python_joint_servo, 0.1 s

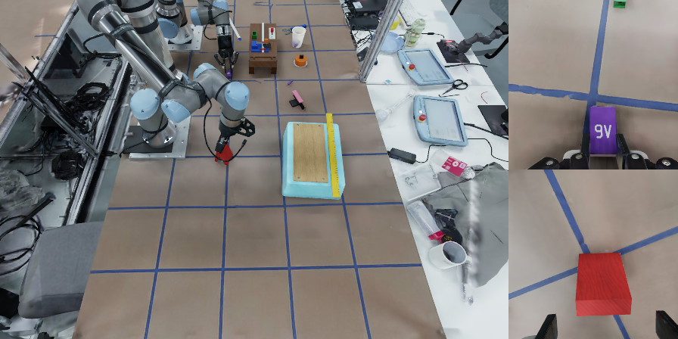R joints 49 -98 128 -107 -94 -20, 310 -495 121, -24 9 -97, -36 -93 0, 88. L joints -94 -102 -154 -6 52 77, 295 59 20, 7 -61 -79, -99 -13 1, 26. Camera 434 -1117 997, 0 49 -87, 100 -1 -1
right.servo_j([0.851, -1.714, 2.228, -1.859, -1.647, -0.343])
right.gripper.move(0.088)
left.servo_j([-1.633, -1.787, -2.682, -0.097, 0.911, 1.342])
left.gripper.move(0.026)

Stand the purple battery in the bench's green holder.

right.gripper.move(0.087)
left.servo_j([-1.633, -1.668, -2.658, -0.247, 0.920, 1.334])
left.gripper.move(0.000)
